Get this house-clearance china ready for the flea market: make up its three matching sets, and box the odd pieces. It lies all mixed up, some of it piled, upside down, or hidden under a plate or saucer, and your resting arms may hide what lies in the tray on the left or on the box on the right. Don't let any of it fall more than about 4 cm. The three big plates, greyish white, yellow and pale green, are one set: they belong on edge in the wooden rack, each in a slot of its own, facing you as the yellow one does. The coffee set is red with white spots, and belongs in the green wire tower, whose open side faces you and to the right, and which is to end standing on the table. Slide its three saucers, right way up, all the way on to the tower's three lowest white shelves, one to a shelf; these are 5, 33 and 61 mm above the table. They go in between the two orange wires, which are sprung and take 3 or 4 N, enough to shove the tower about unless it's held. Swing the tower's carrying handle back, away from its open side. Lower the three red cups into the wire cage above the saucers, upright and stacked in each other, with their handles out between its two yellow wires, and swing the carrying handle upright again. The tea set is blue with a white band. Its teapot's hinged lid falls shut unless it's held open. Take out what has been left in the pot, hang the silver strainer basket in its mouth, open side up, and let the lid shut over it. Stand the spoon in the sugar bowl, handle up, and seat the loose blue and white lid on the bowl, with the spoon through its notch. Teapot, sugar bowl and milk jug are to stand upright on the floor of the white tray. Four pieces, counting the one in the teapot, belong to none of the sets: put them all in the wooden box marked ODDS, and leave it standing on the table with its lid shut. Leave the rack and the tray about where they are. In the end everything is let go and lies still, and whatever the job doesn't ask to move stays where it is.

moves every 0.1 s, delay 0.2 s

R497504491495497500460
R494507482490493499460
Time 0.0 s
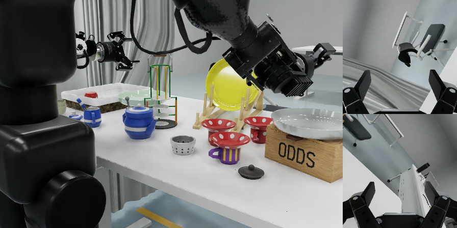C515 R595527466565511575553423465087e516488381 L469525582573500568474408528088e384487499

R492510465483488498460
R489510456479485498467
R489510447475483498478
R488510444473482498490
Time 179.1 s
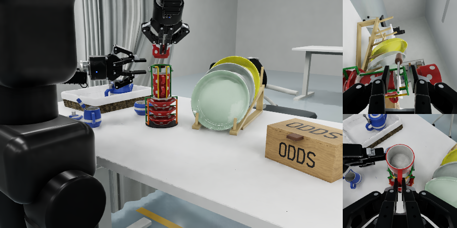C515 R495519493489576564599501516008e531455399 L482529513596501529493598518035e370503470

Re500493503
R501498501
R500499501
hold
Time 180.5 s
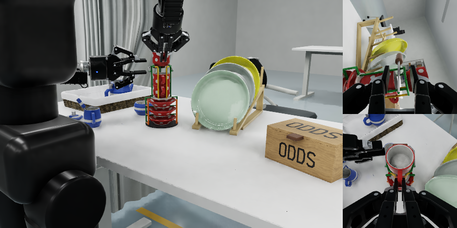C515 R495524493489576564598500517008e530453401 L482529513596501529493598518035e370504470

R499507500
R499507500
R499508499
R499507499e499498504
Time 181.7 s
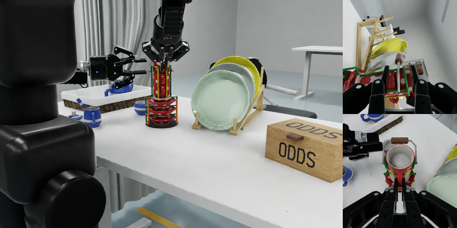C515 R495531493489576564598499518008e529455403 L482529513596501529493598518035e370504470

R500501500500500500513
hold
hold
hold
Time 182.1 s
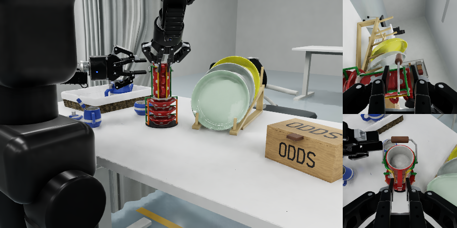C515 R496532493489576564598499518023e529455403 L482529513596501529493598518035e370504470

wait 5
R503489492 L507500502
R505478485 L514500504500499500500
R517479474 L519499505
R526487465 L519500505
R534497457500501499540 L518500506
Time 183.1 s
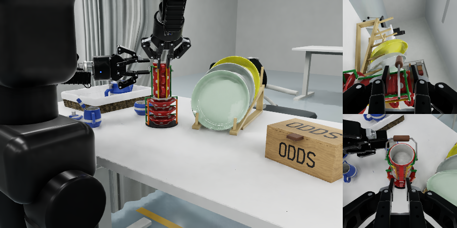C515 R496527489488576564598500519023e531452399 L485530514595501530493598518035e373504471

R537502455500501499540 L517499505
R539504455499502499540 L511496502506500502491
R539503456499502500533 L505494499512500504491
R531502464500502500521 L501492498516500505494
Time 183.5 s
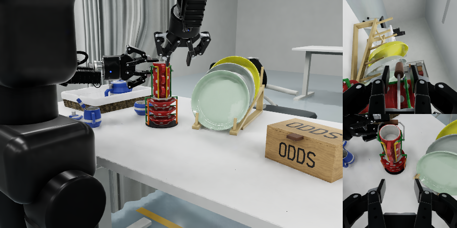C515 R505526475487576564598499520054e535447384 L491530516595501530493598518035e379505473

R524503472500502499510 L499491498518500506500e489494511
R512502485 L499491497519500506500e489493511
R506501494 L499490497520500506500
R502499499 L500490496519500506500
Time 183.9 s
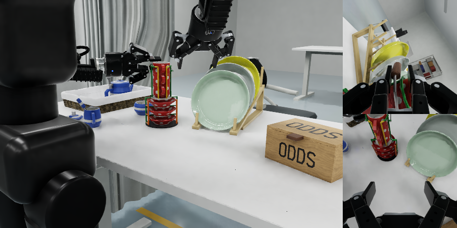C515 R517527461489576564598499519086e535442370 L493527514595502531485590541027e377503475

L500491495519500506500
L499493494519501505500
L499493494518501505500
L500494494518502506500
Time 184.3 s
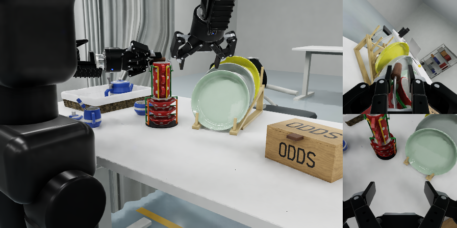C515 R518527460489576564598499518086e535442369 L493524512595501531478573565027e374502478

L501493494519503505500
L501493494519503505500
L501494493519503505500
L501494493519504504500
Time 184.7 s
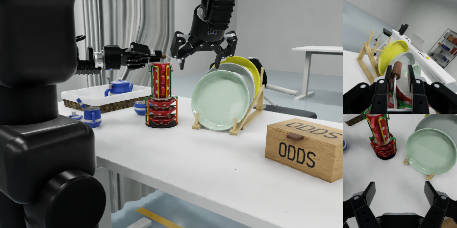C515 R518527460489576564598499518086e535442369 L494522508596501528476551582027e372500480

L500495493519504504500
L500496493519504504500
L501496492519504504500
L501497493520503503500
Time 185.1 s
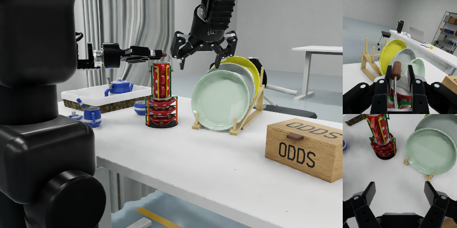C515 R518527460489576564598499518086e535442369 L494521505597500522478525594027e371498483

L501497492520502503500
L501499493516501503500
L501498494514501502500
L500499497508500501500
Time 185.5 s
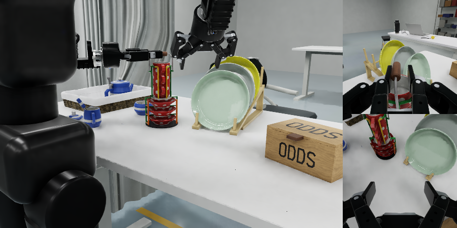C515 R518527460489576564598499518086e535442369 L495521501598500519481499598027e371497485

hold
hold
hold
hold
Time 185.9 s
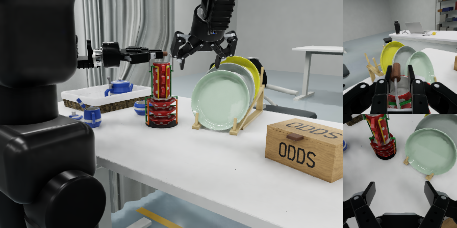C515 R518527460489576564598499518086e535442369 L495520500598499518482487597027e370496485

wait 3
L487500498
L475500496
L470504499499500502540
L470506501499499504540
L479515510497498509540
L486524519495497515530
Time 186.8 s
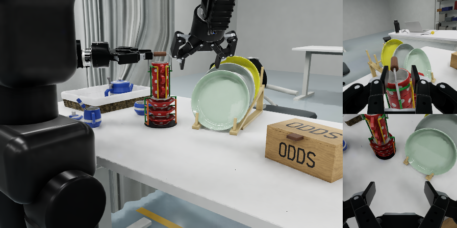C515 R518527460489576564598499518086e535442369 L486521498598501518482487598048e364493485

L491531529493495521519
L493536534492494525508
L494539537491494527500
L495539540491494527500
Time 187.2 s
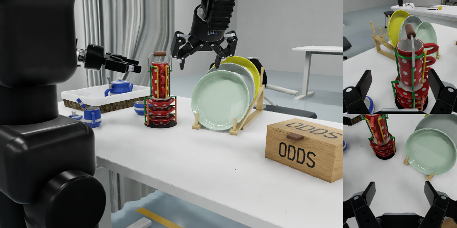C515 R518527460489576564598499518086e535442369 L480534506593528522479492598086e361489488

L496539542491494527500
L498538540490494527500
L500533535491494524500
L502526530493495520500
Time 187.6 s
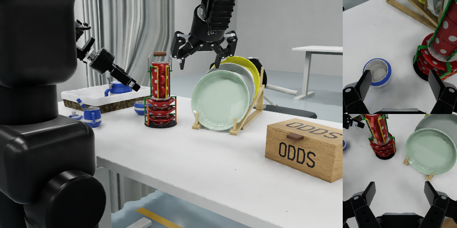C515 R518527460489576564598499518086e535442369 L475554521571567522473497596087e372487496

L504518521495497514500
L505511515497498509500e533487509
L504504507498499504500e518490506
L504498505
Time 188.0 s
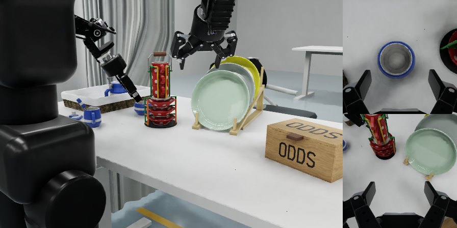C515 R518527460489576564598499518086e535442369 L473566531549585518467499595087e389484502

L503498501
L502499500
L502499500
L502499500
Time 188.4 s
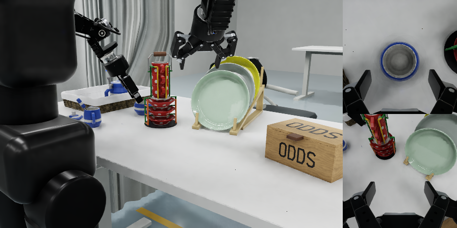C515 R518527460489576564598499518086e535442369 L473566533547587518467499594087e393482503

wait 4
L504506501
L507512502
L508515502
L509515502
L509514501
L509513500
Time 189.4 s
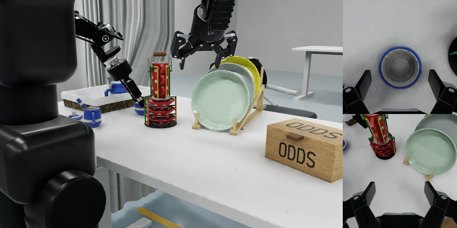C515 R518527460489576564598499518086e535442369 L476570534547586518467499594087e397483502

L506507500500500500460
L502502499500500500460
L500500500500500500460
L500500500500500500460
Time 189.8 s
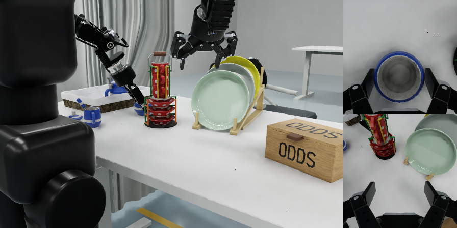C515 R518527460489576564598499518086e535442369 L478574535547587518467499594077e404484499

L499500500501500500460
L499500500501500500460
hold
hold
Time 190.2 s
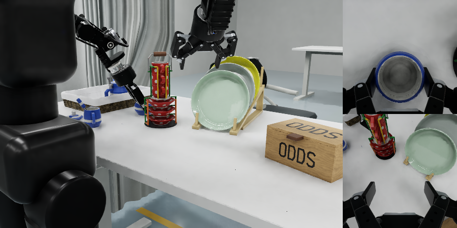C515 R518527460489576564598499518086e535442369 L479574534547586518467499594069e404484499

hold
hold
hold
hold
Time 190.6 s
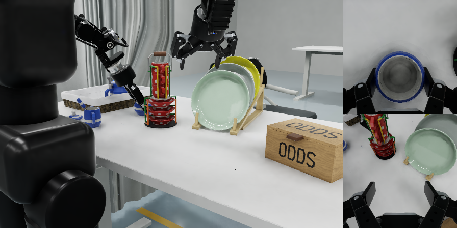C515 R518527460489576564598499518086e535442369 L479574534547586518467498594069e404484500

hold
L501494500
L501488500
L494481502500499500490
L486477503500498500490
L468475506500495500490
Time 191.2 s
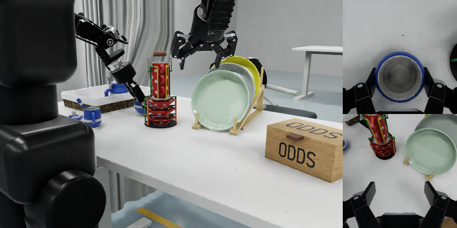C515 R518527460489576564598499518086e535442369 L478571534547587518466499594069e400483501

L454474507500492500490
L442475510501491501490e441481509
L440476510501490501490e442473507
L441479520502490501490
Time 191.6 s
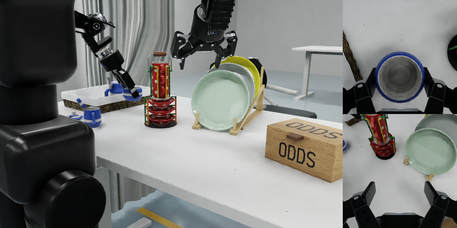C515 R518527460489576564598499518086e535442369 L466560535546586521459500591069e384480504

L445484525501490501490
L449493534500489501490
L454500539500489501490e484479502
L458507547501488501490e496484505
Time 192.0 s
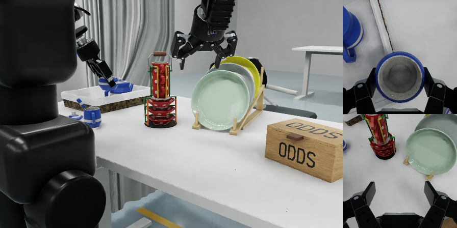C515 R518527460489576564598499518086e535442369 L445553543542586528446499584069e367471505

L462508554502489501490
L471510547501491500490
L478512537500492500490
L490522519500496500490
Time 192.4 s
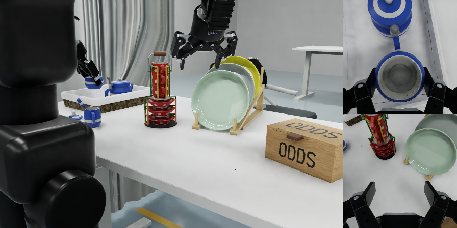C515 R518527460489576564598499518086e535442369 L430555559537587533435499576069e364467506

L497529508
L502532498
L502529498
L503521498
